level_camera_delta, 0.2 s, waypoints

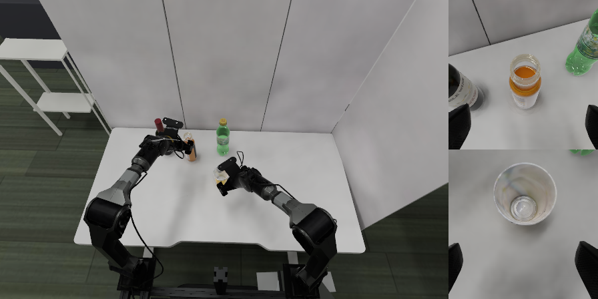R 32 926 452, -30 87 40, 79 0 61, 98. L -173 832 579, 21 78 60, 95 0 -33, 98. Camera 1055, 1 84 55, 100 -1 0

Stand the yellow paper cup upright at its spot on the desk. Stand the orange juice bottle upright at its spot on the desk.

R498482503504501503501 L499505496497500501501
